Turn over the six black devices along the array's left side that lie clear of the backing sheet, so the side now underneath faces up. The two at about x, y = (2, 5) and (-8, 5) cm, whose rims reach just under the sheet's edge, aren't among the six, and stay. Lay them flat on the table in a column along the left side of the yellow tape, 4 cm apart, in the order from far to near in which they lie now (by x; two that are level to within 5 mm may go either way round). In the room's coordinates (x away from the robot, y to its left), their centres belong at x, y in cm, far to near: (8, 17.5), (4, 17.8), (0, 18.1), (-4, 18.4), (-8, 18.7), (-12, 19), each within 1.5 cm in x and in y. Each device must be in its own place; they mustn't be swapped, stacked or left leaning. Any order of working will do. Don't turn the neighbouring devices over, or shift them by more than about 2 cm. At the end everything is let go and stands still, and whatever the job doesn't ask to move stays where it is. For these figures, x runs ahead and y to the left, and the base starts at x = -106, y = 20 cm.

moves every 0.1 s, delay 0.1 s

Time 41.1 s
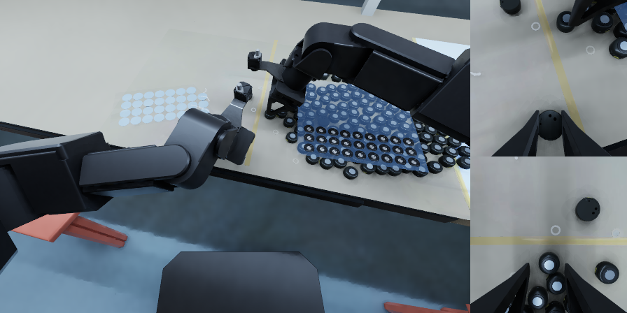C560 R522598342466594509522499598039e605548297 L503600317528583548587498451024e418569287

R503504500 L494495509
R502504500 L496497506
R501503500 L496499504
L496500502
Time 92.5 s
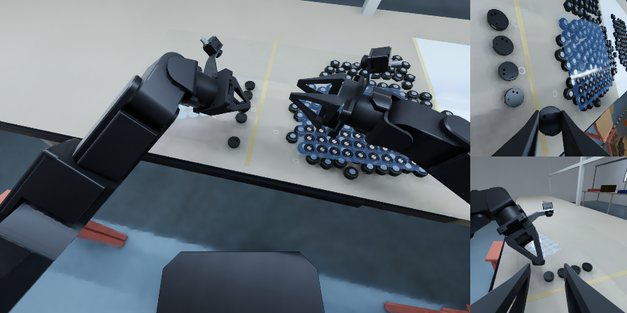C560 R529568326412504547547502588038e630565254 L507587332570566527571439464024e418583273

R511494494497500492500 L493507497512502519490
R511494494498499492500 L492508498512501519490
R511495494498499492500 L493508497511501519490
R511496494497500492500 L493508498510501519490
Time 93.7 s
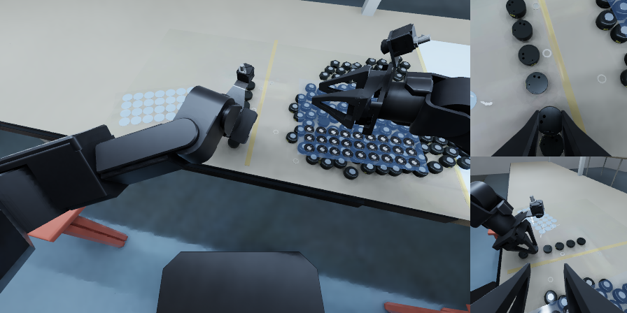C560 R537566322416531545548501588038e638552252 L505599328529583548588498452024e420571287

R504497498500500497500 L494499506
R502499497 L494498507
R502501497 L494498507
R502501497 L494498507
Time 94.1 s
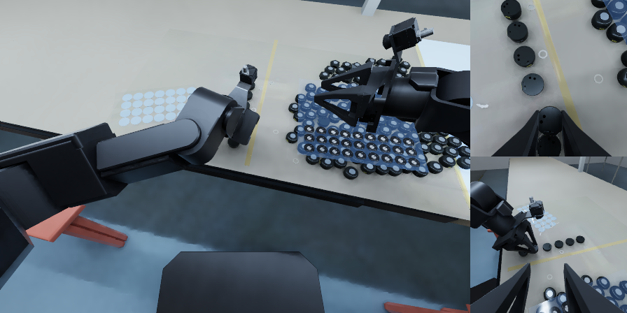C560 R538565322417533545548500588038e638551252 L505599328529582549587498451024e420570288

R502501497 L494498506
R501501497 L494498506
R500501498 L494498506
L495498505
L495500503
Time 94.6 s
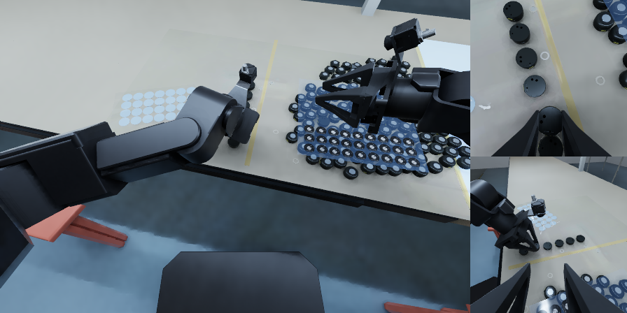C560 R538565321417534545548500588038e639550252 L505598329528582549587499451024e420570288

L497500501
hold
hold
hold
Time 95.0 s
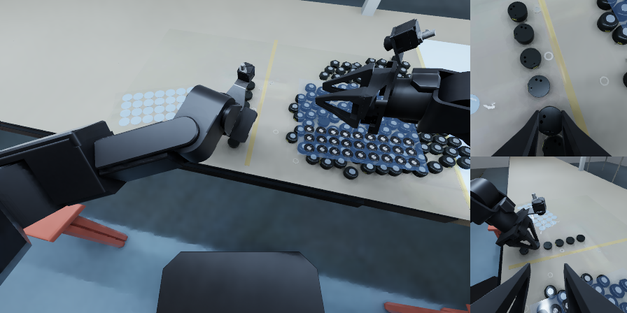C560 R538566321417534545548500588038e639550252 L504598329528582550588500452024e419570288

hold
L498503501
L497506501
L496508500
L498510498
L500510497
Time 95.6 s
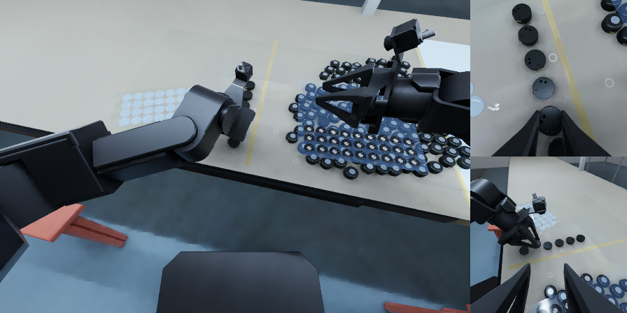C560 R538566321417534545548500588038e639550252 L503599330527581551588501452024e419569287

L500512496
L500513495
L500513495
L500511495
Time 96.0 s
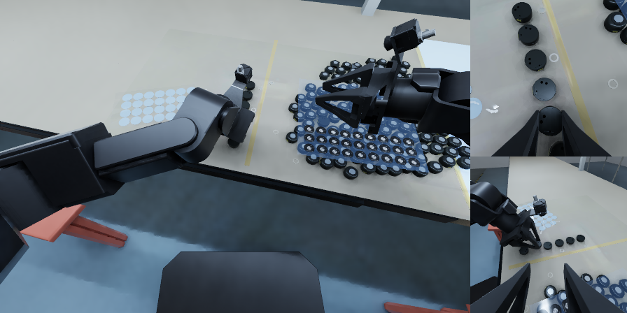C560 R538566321417534545548500588038e639550252 L503600331528581552588501452024e419570287

L500510495e500501499
L501508495
L500506496
L500504497
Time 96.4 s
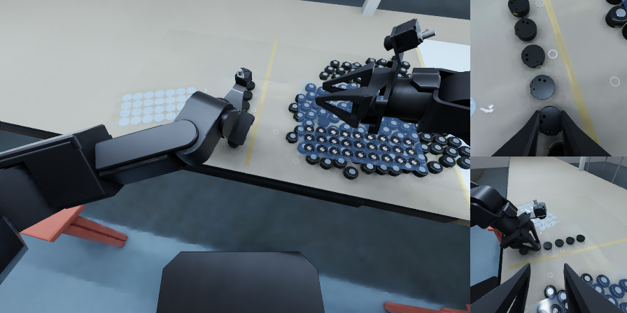C560 R538566321417534545548500588038e639550252 L503602330528582551588500452024e418570287

L500504497
L500503498
L500502498
L500502499
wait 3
L500501499500500500517
L500501499500500500517
L500501499500500500513
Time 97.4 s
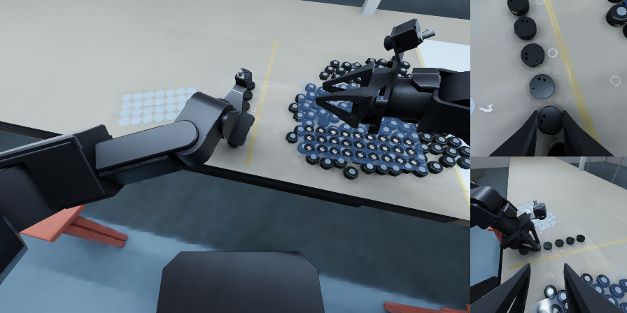C560 R538566321417534545548500588038e639550252 L503602330528582550588500452032e419570287

hold
hold
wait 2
L500488499
L500475500
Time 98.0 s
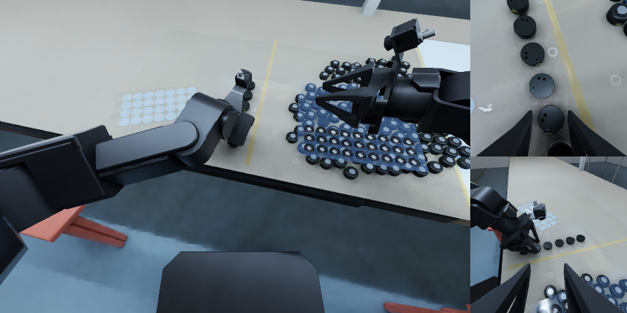C560 R538566321417534545548500588038e639550252 L503603330527582550588500453039e418570287

L497462502
L494452504504501498500
L486455502503501498500
L481458501503501498500e478467508
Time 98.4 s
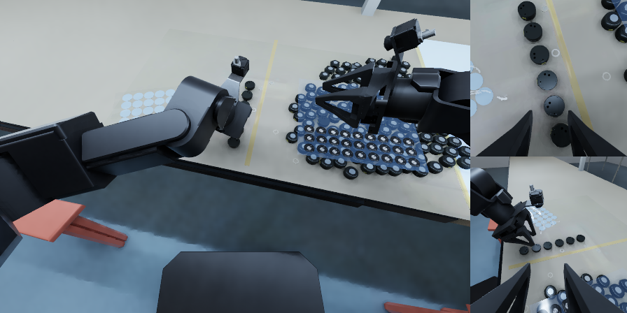C560 R538566321417534545548500588038e639550252 L500594328526584548588500453039e416565289

L483466502503500499500e481468507
L488473503505501500500
L499487499
L501492499e498492503
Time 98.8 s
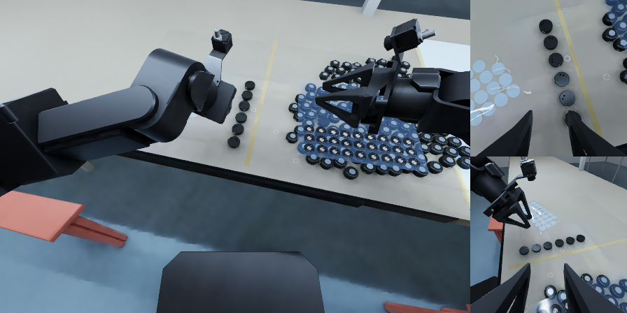C560 R538566321417534545548500588038e639550252 L493584329526582550589500454039e410556291

L501494500e500493503
L501492501
L502492502
L502493501
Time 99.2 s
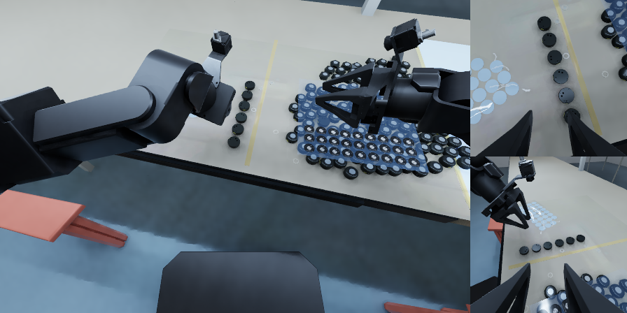C560 R538566321417534545548500588038e639550252 L493584328527583549588499453039e409555291

L502494501
L501497500
L501498501
hold
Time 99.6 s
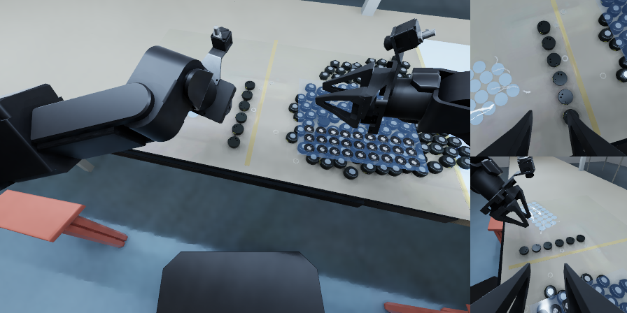C560 R538566321417534545548500588038e639550252 L494582328527582550588499453039e409555291

hold
hold
hold
hold
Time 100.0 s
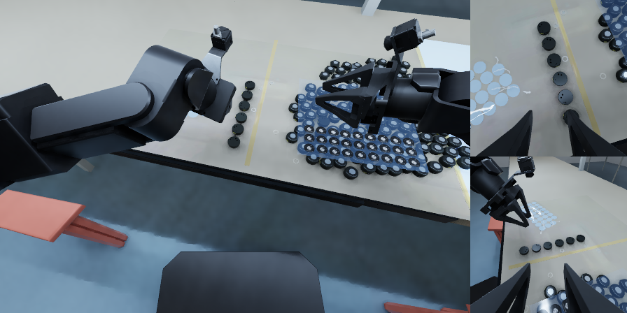C560 R538566321417534545548500588038e639550252 L494582329527582550588500453039e409554291

hold
hold
hold
hold
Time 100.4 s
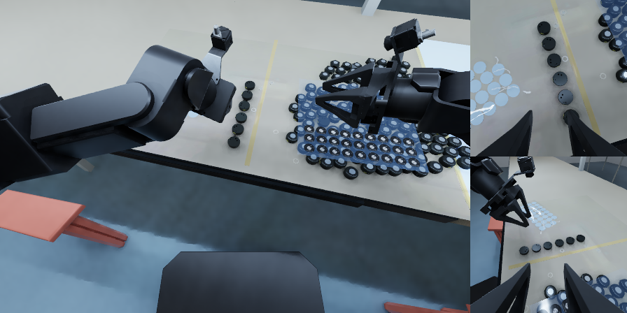C560 R538566321417534545548500588038e639550252 L494582329527582550588500453039e409554291

hold
hold
hold
hold
